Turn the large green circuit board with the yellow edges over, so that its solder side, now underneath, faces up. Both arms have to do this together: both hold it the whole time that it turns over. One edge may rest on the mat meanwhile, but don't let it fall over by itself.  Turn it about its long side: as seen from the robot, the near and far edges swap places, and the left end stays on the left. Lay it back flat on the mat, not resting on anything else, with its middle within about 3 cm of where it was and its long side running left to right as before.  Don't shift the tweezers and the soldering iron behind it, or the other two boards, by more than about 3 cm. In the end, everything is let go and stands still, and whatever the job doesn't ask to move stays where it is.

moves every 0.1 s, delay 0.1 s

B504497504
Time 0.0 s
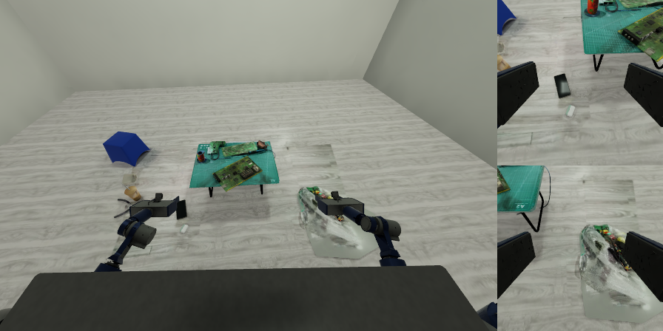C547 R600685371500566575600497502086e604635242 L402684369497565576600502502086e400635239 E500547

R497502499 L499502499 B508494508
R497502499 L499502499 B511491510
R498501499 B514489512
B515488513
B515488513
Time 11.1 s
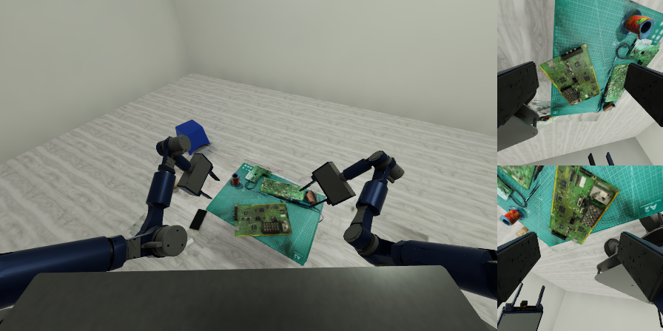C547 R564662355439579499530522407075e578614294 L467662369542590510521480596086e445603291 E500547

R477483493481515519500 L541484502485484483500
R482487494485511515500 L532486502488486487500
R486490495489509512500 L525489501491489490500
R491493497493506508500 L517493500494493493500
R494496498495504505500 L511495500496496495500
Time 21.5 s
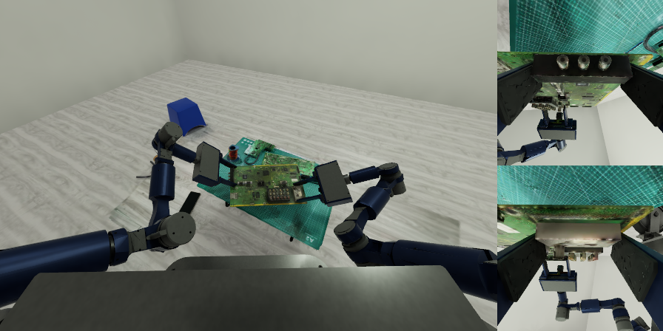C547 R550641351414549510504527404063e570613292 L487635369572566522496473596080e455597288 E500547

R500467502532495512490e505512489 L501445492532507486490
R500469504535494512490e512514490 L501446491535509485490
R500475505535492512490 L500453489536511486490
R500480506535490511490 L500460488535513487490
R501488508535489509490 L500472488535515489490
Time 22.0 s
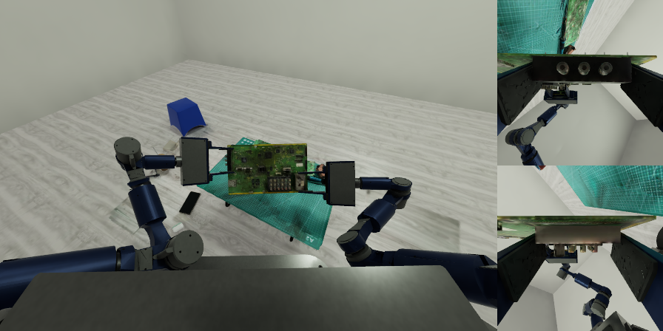C547 R550627353404518520502578438063e575617290 L488609364589527536498421562080e457603280 E500547

R500494509535488508490 L499480488535516491490
R501501511535488505490e538499510 L498490487535517494490
R501504512536489503490e541493514 L498497487535517496490e461521509
R501505511536491501490 L498503485534515498490e464517508
R501504511536492500490 L498506485534513499490
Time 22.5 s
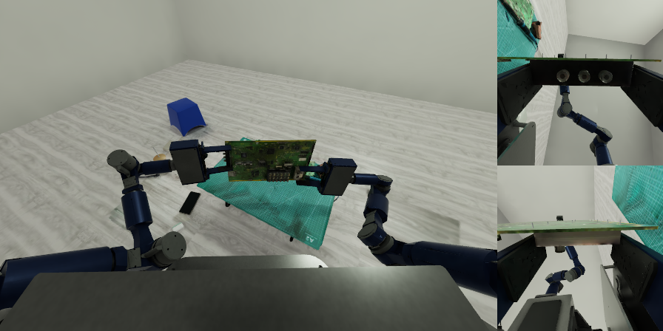C547 R550626359400500505500600498063e591615295 L487604357599500515501400499079e442613282 E500547

R501503511536495499490 L499509485534511501490
R501502510536498499490 L499511485533508502490
R501502509536500499490 L499515486533505502490
R501502508536500499490 L499517487533503501490
R500501508536500499490 L499520489533503501490
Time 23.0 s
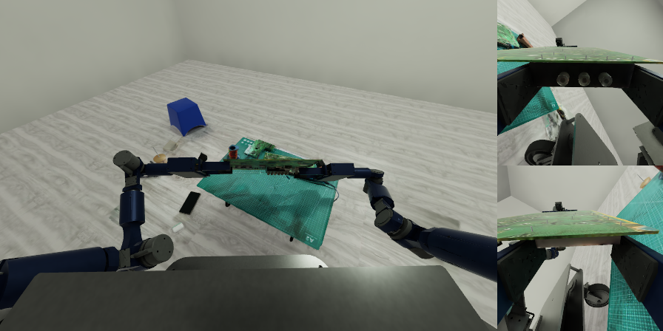C547 R550627363400499500499580560063e601608301 L487609349600500500500423436080e432617283 E500547

R500501508536501499490 L499522490533503503490
R500502506535501499490 L499525492533504505490
R501504506535501499490 L499529494532505507490
R501507506532501499490 L498531498529504511490
R500508505529500500490 L498531501526503514490
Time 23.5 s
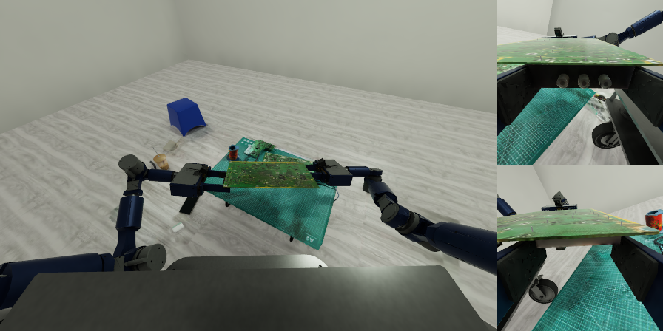C547 R550630366400501501501529596063e605604304 L487623345599514495498476403080e426621281 E500547

R501511504523500499490 L498531503520503515490
R501513503517501499490e514482509 L498531503515502516490
R501519502510500496490 L497530504509500517490
R503522504505500493490 L497529504503499517490
R502528503502500487514e498496501 L497531505501499517490e493497502
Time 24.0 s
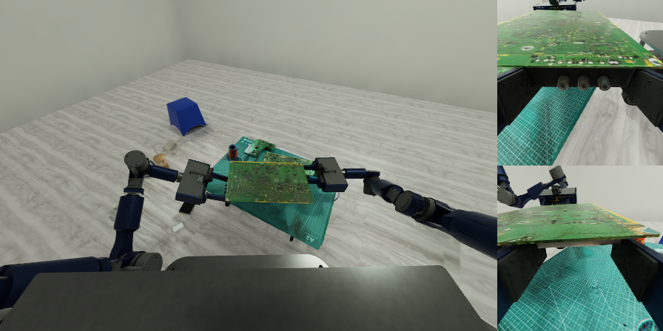C547 R551637368400507502502501600063e609597307 L486635346590543498497503400080e424620280 E500547

R502531504500500483506e488509492 L496530505499499518490e493492503
R504530505499500481500 L495528506499499518490
R505534504499501479500 L495529508500499517490
R506531505498500478500 L495530508500499517490
R508529505498500478500 L495529507500499517490
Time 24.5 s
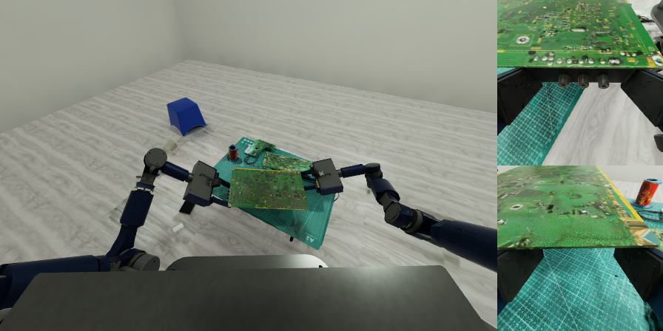C547 R554656370410543502502500600069e605605303 L485652350573568499496502400080e423620283 E500547

R510524506499500478500 L496525507500499515490
R510520505500500478500 L496522507500499513490
R510514504499501481500 L495520505500499511490
R509511503499501483500 L497516504500499508490
R506508502499500487500 L497513503500499505490
